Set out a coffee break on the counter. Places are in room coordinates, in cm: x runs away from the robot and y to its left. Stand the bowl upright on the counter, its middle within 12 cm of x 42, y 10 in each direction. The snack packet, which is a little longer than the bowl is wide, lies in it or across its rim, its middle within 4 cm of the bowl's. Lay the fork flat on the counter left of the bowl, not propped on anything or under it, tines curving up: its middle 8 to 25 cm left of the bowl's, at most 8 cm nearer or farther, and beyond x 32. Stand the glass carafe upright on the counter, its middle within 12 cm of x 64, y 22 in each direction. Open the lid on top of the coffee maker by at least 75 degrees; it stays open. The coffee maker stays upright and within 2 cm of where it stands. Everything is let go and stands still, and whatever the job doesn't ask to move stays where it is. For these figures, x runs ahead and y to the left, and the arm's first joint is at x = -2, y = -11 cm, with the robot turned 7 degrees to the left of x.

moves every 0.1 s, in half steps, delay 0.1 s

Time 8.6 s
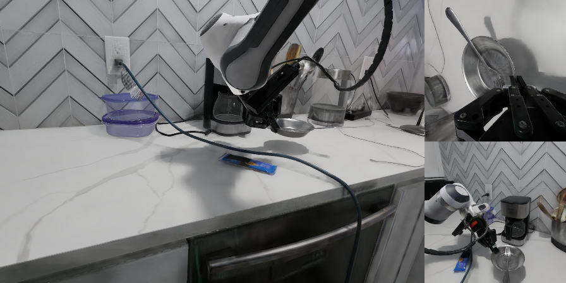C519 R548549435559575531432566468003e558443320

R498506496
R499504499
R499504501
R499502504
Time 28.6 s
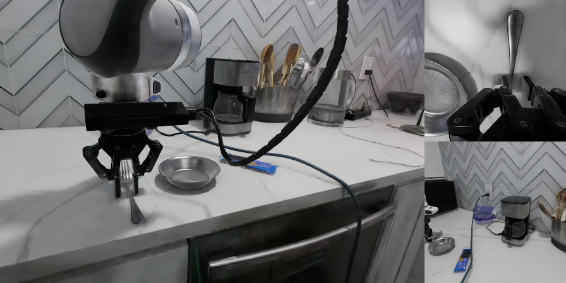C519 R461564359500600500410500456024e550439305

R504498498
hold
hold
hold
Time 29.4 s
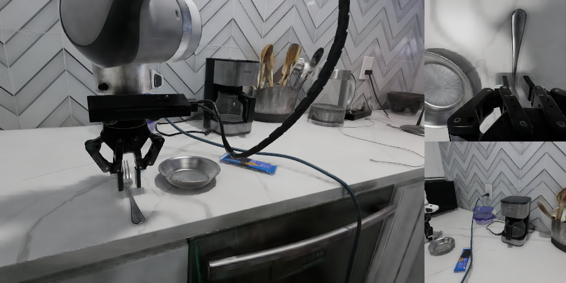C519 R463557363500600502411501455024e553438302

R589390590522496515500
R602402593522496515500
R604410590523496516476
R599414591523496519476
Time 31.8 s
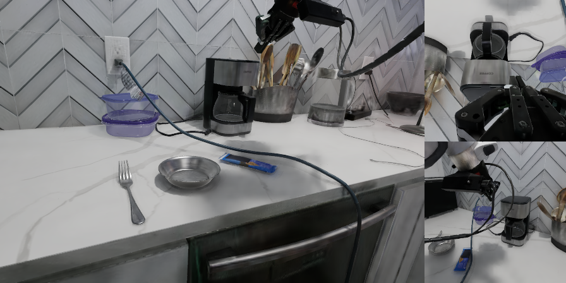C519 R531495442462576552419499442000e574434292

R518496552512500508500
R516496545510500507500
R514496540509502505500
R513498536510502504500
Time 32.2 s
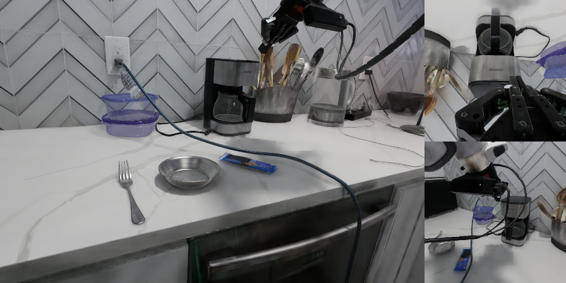C519 R534495447460574554420499440000e574434296

R513498533509502505500
R513498533509504505500
R516498533507504504500
R512500528509504502500
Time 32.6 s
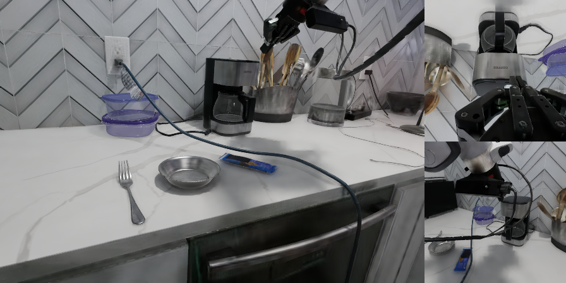C519 R535495450458573555420499440000e573435297

R507500522507504501500
R504500520506504503500
R504500517506504503500
R504498517506504503500
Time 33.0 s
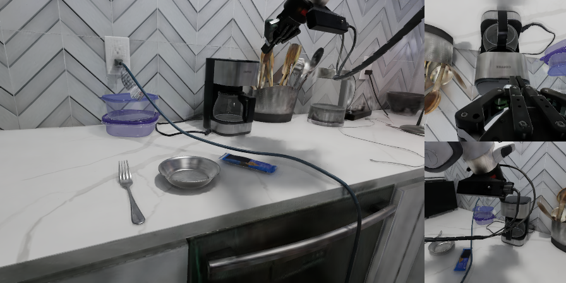C519 R535495451458572555420499440000e573435298

R505500515506504503500
R503500514
R502502510
R502500504
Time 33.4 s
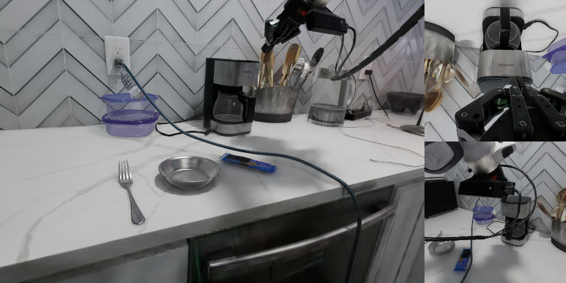C519 R536495452458571557419500441000e573435299

hold
hold
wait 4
R491526510
R484552523500502500500
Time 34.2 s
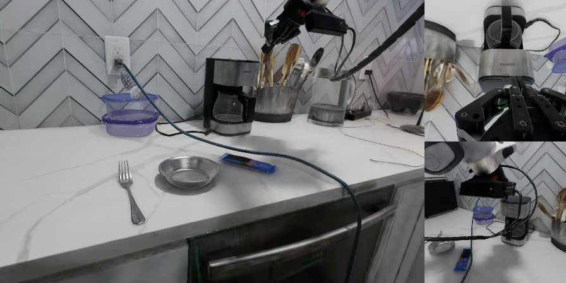C519 R536495453458570558419500441000e572435300

R476576535
R479574535
R476570541
R474558546
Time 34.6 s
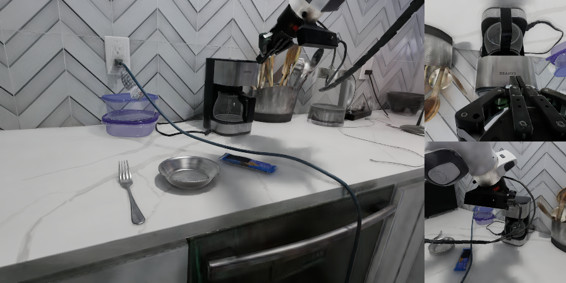C519 R533505457458570557419500442000e569436305

R474536549
R474520546
R482508535
R488500522
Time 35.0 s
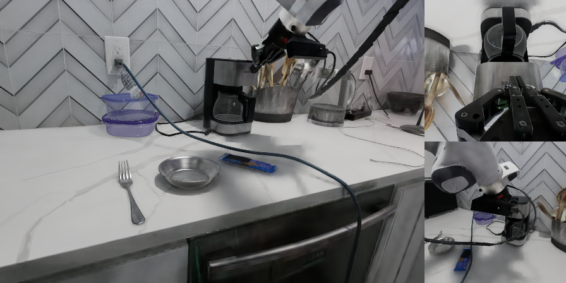C519 R529510462459571558419500442000e565438311

R493498513
R496498507
R496486504
R497476503
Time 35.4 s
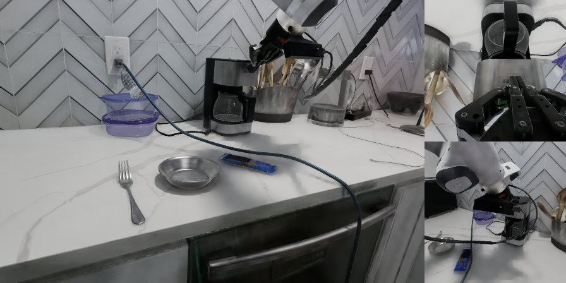C519 R529509463459570558419501442000e564439313

R497464503
R497458500
R493456505
R489456506494502500500
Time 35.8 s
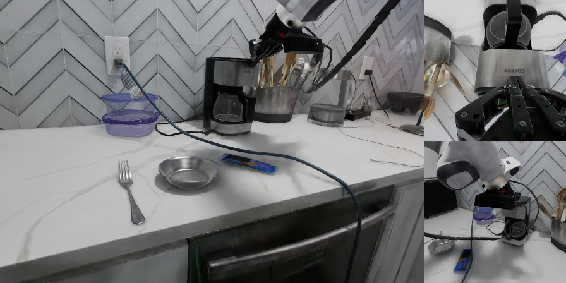C519 R528504465459569560419502442000e565439313

R484430515493502502500
R478408521493502502500
R473398532493502502500
R471396544493502499500
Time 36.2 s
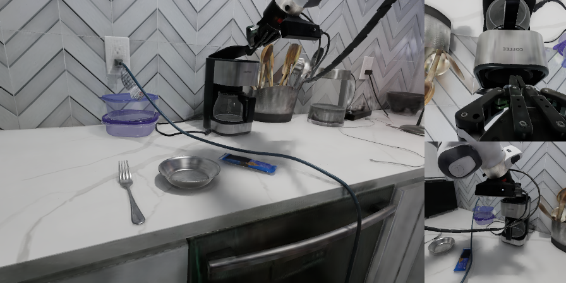C519 R525492468458569560419502442000e564439314

R464412562493504499500
R459426577491504498500
R458452584491504498500
R461470587493504496500
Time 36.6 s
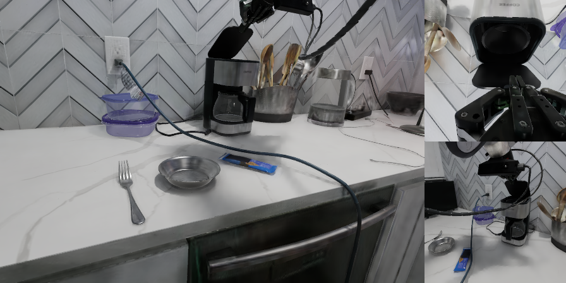C519 R517477475457568559420500441000e561442319

R467488586493506496500
R471496579493506496500
R476500570493506496500
R483500560494506497500
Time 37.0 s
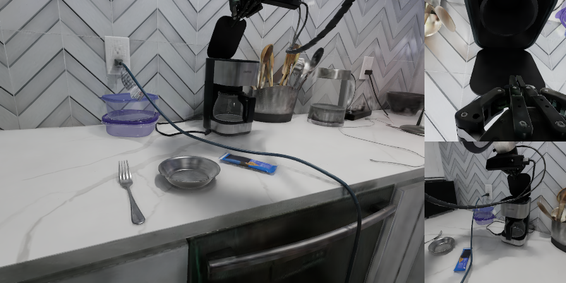C519 R511475485457569559420501441000e557448329

R489500547494506497500
R495500538494506497500
R498502531494506497500
R501502525493506499500
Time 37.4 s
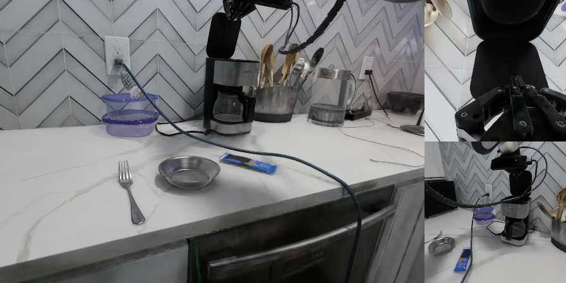C519 R507474490458568559419501441000e554454336

R502504524493506499500
R504506522493506499500
R502506521493504499500
R505506518493504499500
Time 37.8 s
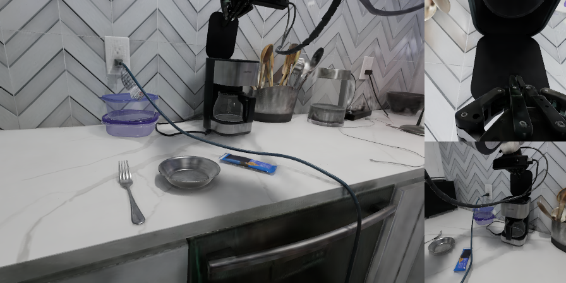C519 R506474493458569559419501441000e553457339

R508506512493504499500
R510506509493506499500
R512506505493506499500
R513506501493506499500
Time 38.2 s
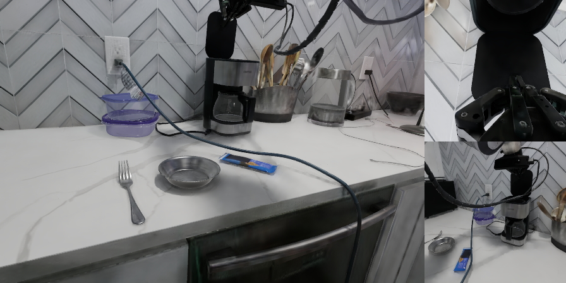C519 R505474495458569559419502441000e553459341

R514506499493506499500
R513504501493504499500
R508502500
R504502501
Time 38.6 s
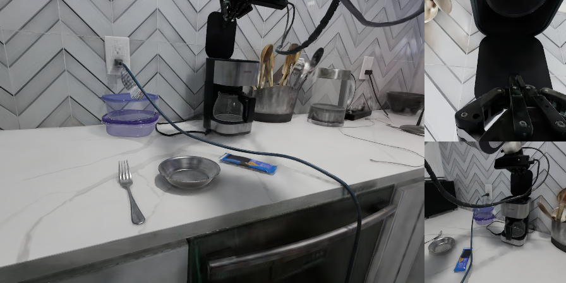C519 R507475495459571558418500442000e553460342

hold
R496502499
R496502499
hold
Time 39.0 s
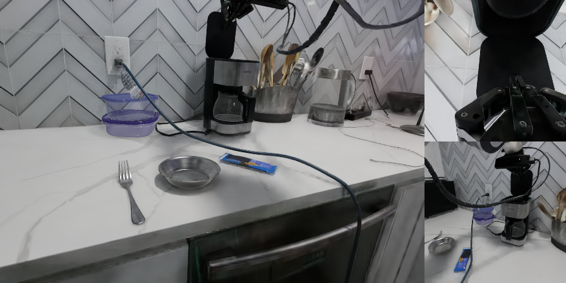C519 R507475495460571558418500443000e553461343

hold
hold
R517510475499500499540
R533520452496500496540
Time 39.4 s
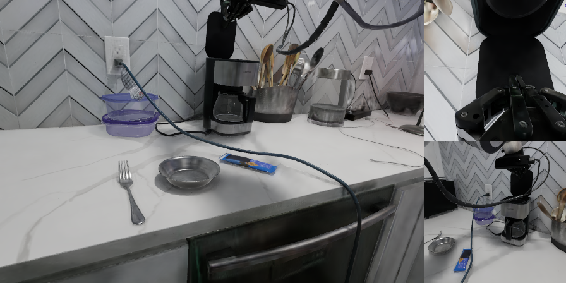C519 R507475495460571558418500443002e554460342

R548532430494500495540
R545526427496500496540
R547528413496498496535
R551534403496496496526
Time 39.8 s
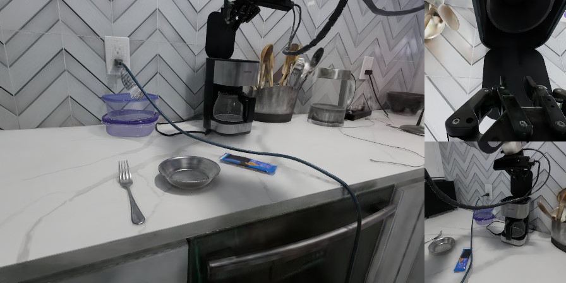C519 R512479490462574555417499444037e555454337

R558540396495496493518
R551536406497496494509
R553538404497496494500
R554540400497496494500
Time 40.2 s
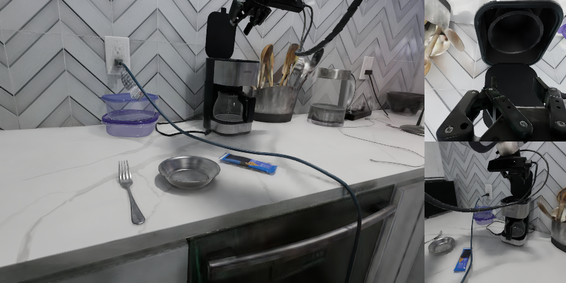C519 R519482480464577552417499444055e559447328

R559544397495496493500
R551538409497496494500
R549546412496496496500
R546558415496496496500
